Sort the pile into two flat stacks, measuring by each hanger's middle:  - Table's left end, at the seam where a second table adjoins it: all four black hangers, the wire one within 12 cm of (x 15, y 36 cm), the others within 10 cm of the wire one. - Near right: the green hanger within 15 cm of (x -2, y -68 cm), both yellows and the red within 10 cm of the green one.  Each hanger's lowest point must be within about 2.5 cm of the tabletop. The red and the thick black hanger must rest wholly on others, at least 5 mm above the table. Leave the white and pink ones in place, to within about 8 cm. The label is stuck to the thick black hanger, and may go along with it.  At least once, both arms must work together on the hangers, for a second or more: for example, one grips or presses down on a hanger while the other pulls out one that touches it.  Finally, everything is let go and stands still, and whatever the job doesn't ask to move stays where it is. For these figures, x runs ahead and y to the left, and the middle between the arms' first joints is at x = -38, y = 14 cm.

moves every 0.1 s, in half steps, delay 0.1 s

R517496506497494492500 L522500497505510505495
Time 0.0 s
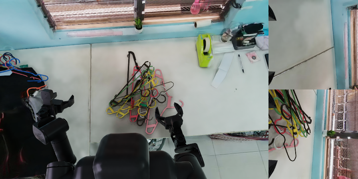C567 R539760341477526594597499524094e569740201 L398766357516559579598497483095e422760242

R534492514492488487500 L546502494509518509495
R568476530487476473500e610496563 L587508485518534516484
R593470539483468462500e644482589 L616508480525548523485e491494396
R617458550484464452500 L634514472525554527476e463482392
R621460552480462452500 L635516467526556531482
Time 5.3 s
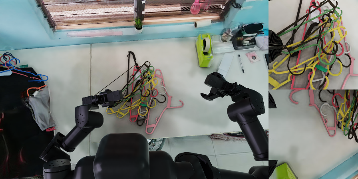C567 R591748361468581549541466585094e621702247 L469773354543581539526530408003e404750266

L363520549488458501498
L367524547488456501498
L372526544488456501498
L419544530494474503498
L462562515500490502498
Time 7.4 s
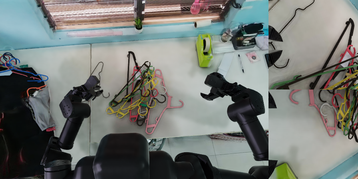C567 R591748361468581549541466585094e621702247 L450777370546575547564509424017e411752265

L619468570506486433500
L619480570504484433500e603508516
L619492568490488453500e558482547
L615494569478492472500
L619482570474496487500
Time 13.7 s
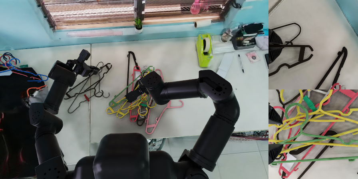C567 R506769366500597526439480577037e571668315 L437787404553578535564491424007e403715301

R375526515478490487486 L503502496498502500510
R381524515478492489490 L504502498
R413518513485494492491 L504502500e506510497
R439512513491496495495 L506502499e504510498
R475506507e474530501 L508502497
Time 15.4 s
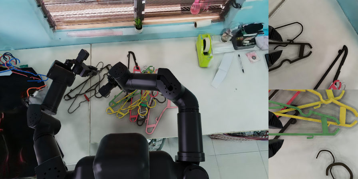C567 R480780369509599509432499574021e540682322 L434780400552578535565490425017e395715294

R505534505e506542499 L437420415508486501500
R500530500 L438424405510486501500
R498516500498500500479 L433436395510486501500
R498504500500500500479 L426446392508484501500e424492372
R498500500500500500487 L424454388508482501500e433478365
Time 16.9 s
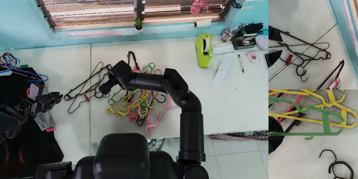C567 R481772369509599507433501574006e545685322 L396750347537571561586500448017e361663237

R501486506
R500496502
hold
R500496502
hold
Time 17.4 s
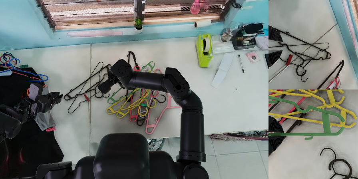C567 R481771370509599508433500574006e546684322 L396750347537571561586500449017e361663237

hold
hold
hold
R522500499
R542500497500504500495
R578496496502510502495
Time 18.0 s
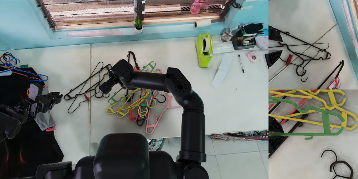C567 R485771370509599508434500575006e552684321 L396750347537570561586500449017e361663237

R604496491502512504495
R626496489502514504495
R629494486502514502495
R632494488500514502495
R630496488500514504495
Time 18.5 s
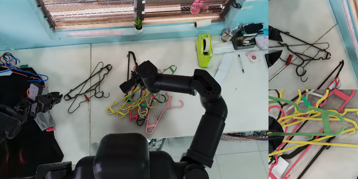C567 R516769367507599508444497583006e577681315 L396750347537570561586500449017e361663237

R632498488502514504495
R631500486502514504495
R632502488500514504495
R632504488500514504495
R632506490502514502495
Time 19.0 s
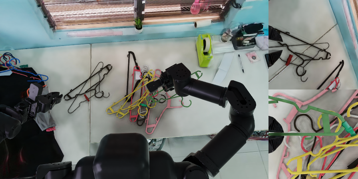C567 R550770365504599509455494589006e601680299 L396750347537570561586500449017e361663237

R632508488502514502495e558498428
R632510488502516504495e550500429
R634510490500516504495
R636512489500516504495
R636512491502518504495
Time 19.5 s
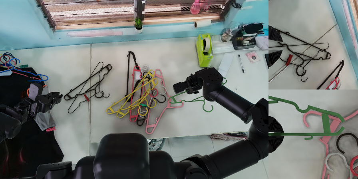C567 R584772362502599510467491594006e614682281 L396750347537570561586500449017e361663237

R636514491502518504495
R634514492502516502495
R638516489502516502495
R637518487500516504495
R639518485500518504495
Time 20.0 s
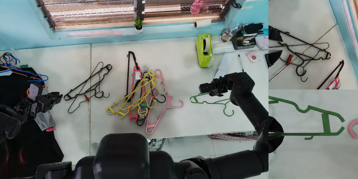C567 R618776359500599512481488597006e618685273 L396750347537570561586500449017e361663237

R639516487500518502495
R633520488500516502495
R628524488500516502495
R585546488498510498495
R543566489497504494495
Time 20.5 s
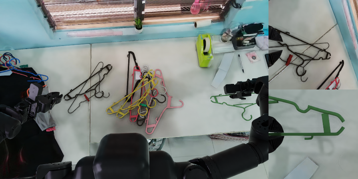C567 R647781358499599514494486599006e614689281 L396750347537570561586500449017e361663237

R511558493
R505540493
R503518496500500500514
R500506498500500500513
R500500502500500500510
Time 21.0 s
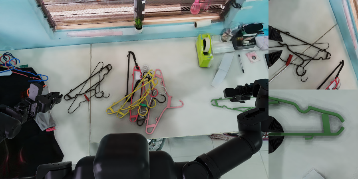C567 R649790356500599513494487599014e610695287 L396750347537570561586500449017e361663237

hold
hold
hold
hold
R496478498
R496456497
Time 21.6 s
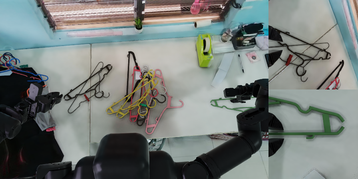C567 R648789356500599512493488599017e612693284 L396750347537570561586500449017e361663237

R460438501502498500500
R422432504500494498500
R376436509502488502500
R360444511504486502500
R354464508502486500500
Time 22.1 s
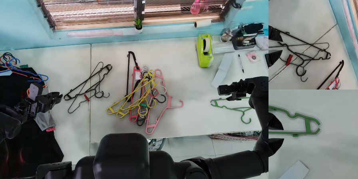C567 R629775355502599511489490599017e619685271 L396750347537570561586500449017e361663237

R352480506500486498500
R353492500500486496500
R355496500500486496500
R353498498498486498500
R354500496498486496500
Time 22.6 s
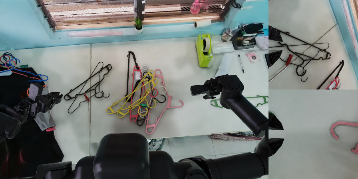C567 R593772356503599510478491597017e617683273 L396750347537570561586500449017e361663237

R356502495498486496500
R354500496498486496500
R359500497498486496500e443468592
R359502497498486496500e431468595
R365500498499488494500
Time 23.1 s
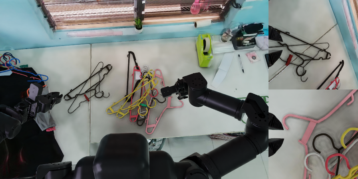C567 R556772355506599509468493594017e605678293 L396750347537570561586500449017e361663237

R361500497499488494500
R356500495498486496500
R357500497498486496500
R361500501500488496500
R359500501500490496500
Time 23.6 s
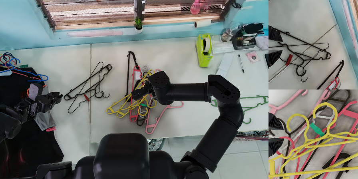C567 R520772354509599509457496590017e579677313 L396750347537570561586500449017e361663237

R359502499498490496500
R359502499498488496500
R369512502500490496500
R377522503500492498500
R411524501498494498500
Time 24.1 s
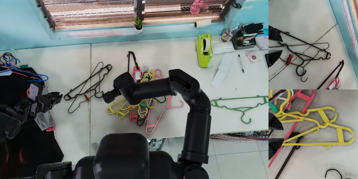C567 R485774354512599508448499586017e551680322 L396750347537570561586500449017e361663237

R440520501
R472510503
R492504501
hold
hold
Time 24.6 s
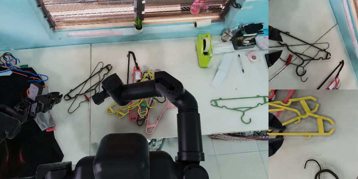C567 R477776354512599508447500585017e540684322 L396750347537570561586500449017e361663237

hold
R500520500500500500506
R500540500500500500506
R502548498500498498506
R504544498
R504536500e502536498
R504530502e506536497
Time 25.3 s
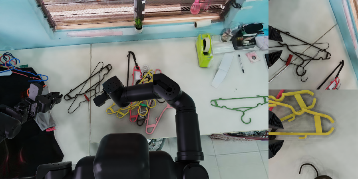C567 R477785355513599509446499584024e539689322 L396750347537570561586500449017e361663237

R502518498498502500476
R500506500500502500476
R500500500500500500484
R500500498500500500495
R500486500500500500495
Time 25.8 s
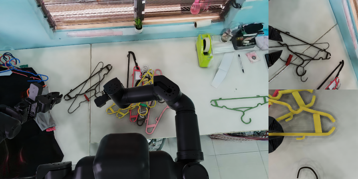C567 R478788354513599508447500585006e540692321 L396750347537570561586500449017e361663237

R500474500500500500495e512500501
R498448504e516486502
R498438498
R496438502
R498448502
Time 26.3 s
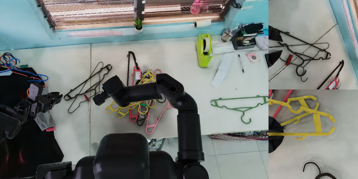C567 R477776354513599508447500584006e542689322 L396750347537570561586500449017e361663237

R500472502
R500490502
hold
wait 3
R522498501500504502495
R545498503
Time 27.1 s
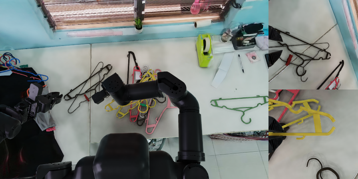C567 R479773354512599508447500585006e547686322 L396750347537570561586500449017e361663237

R583496506500508502495
R611494505500512502495
R634496506500514502495
R637496503498514502495
R639496503498514502495
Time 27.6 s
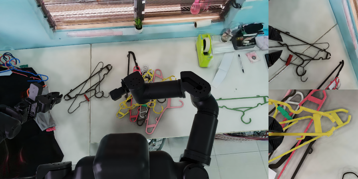C567 R508772356511599506457499590006e570684318 L396750347537570561586500449017e361663237

R637496503500514504495
R639498503500514504495
R640500505500514502495
R640502505500514502495
R640504505500514504495
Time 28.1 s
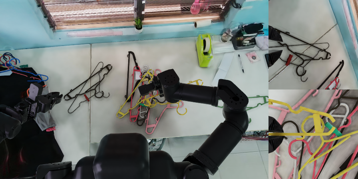C567 R544771357508600505469498595006e597681303 L396750347537570561586500449017e361663237

R640508505498514504495
R642508507498516502495e556496431
R644510507500516502495e546496434
R644510507500516502495
R644512507500516502495
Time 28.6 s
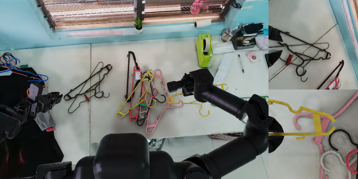C567 R579773359506600504481497598006e612682286 L396750347537570561586500449017e361663237

R644512507500516502495
R646512506500516502495
R646512506498516502495
R646514504498516502495
R648514504500518502495
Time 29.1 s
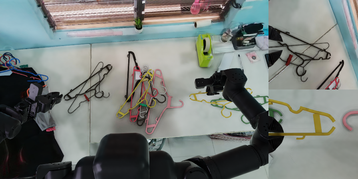C567 R615776361503600503493497600006e615685280 L396750347537570561586500449017e361663237

R645518502500518502495
R641520503498516500495
R595544501498510498495
R550566498498506496495
R517562492
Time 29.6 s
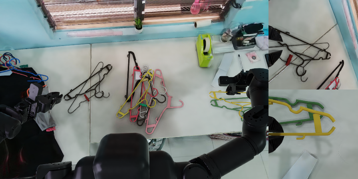C567 R641784363501600503504497600006e610690288 L396750347537570561586500449017e361663237

R509544493
R503520496500500500514
R500506498500500500513
R500500500500500500511
R498498502500500500505
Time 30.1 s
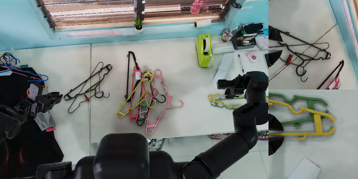C567 R642790361502600502504498600017e607695292 L396750347537570561586500449017e361663237

hold
hold
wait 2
R498480500
R496460500
R458450503506492501500
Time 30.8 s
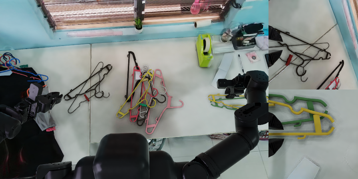C567 R642786362502600502504498600018e609692288 L396750347537570561586500449017e361663237

R418450506508482503500
R376458511511474505500
R361466513513472505500
R352476512513470505500
R352484512513470505500
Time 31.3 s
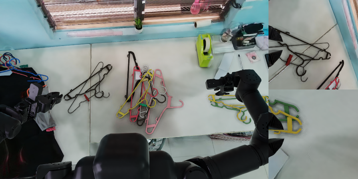C567 R614776364499599511484489598018e616684278 L396750347537570561586500449017e361663237

R356490510511472505500
R360492507510472503500
R358490509512470503500
R356490508512470503500
R358492507510472503500
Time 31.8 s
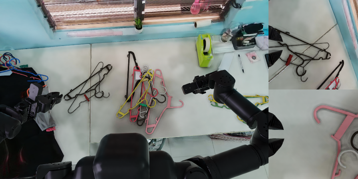C567 R578774367493598521461478589018e614683281 L396750347537570561586500449017e361663237

R358492505510472503500e470480552
R360494505510472503500e465478557
R364494505510470501500
R364496505510472501500
R362496505510472501500
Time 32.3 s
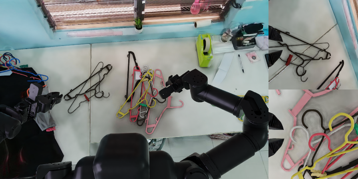C567 R542771369485595529441468574018e605679294 L396750347537570561586500449017e361663237

R360496505510472503500
R362498505510472503500
R371508504510474501500
R380518507510476501500
R412522505506482501500
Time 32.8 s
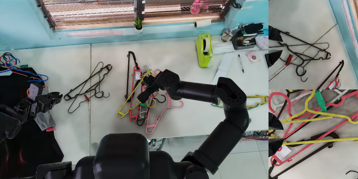C567 R507771371476591533425461554018e590679308 L396750347537570561586500449017e361663237

R442522503504488502500
R474514503
R492506499
R502502500
hold
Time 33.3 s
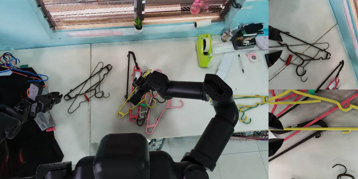C567 R500774372474590534423459549018e583681313 L396750347537570561586500449017e361663237

hold
R502522500
R502540500
R502548500
R500544502
R498536504
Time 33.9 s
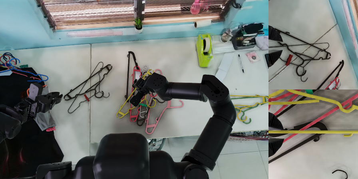C567 R499781373473590534423459549018e581684314 L396750347537570561586500449017e361663237

R497530504
R498518504498500498482
R500508500498500498482
R502502500500500500489
R502502500500500500494
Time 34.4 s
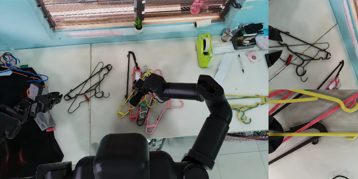C567 R499785373474590533423459549008e579686315 L396750347537570561586500449017e361663237

R502488500500500500494
R502476498500500498494
R500450500
R498430504
R499432506
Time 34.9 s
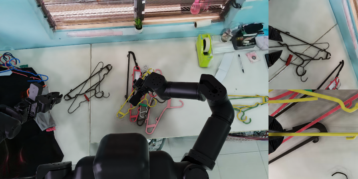C567 R499777373475591533422461549008e581683314 L396750347537570561586500449017e361663237

R497446504
R498472500
R498488502
hold
hold
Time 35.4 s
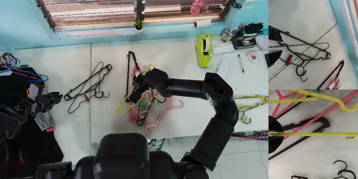C567 R499771373474591533422460549008e585679312 L396750347537570561586500449017e361663237

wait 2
R522498499500504502493
R544498497500508502493
R586504494500516502494
R613506488500522502493
R635508487498526502494
R637506485498526504493
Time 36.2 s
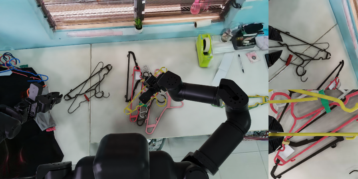C567 R522771371478590537432459560008e598680301 L396750347537570561586500449017e361663237

R641506487500526504493
R639508485500526504493
R639506485498526504493
R639506485498526504493
R642506489500526502493
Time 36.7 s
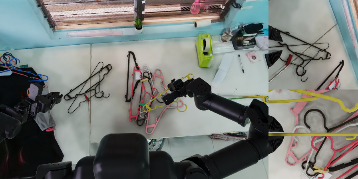C567 R558772368483590541449456574008e615683279 L396750347537570561586500449017e361663237

R644508488500528502493
R644506488500528504493
R644506488498528504493
R646506488498528502493
R646504488500526502493
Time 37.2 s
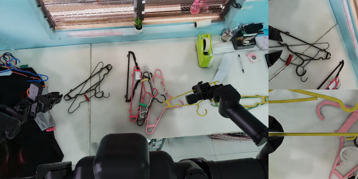C567 R595774364491590543470456585008e621688261 L396750347537570561586500449017e361663237

R646502490500526504493
R646504490500528504493
R648502492502530502493
R648504490500528502493
R648504488500528502493
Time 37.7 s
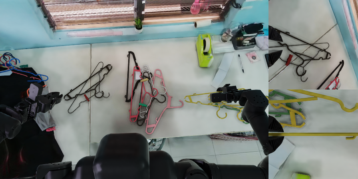C567 R631775362498589545492455589008e622689257 L396750347537570561586500449017e361663237

R649508484498528502493
R645512482498526502493
R647514482498528500494
R599542484496518498493
R551568486496508497494
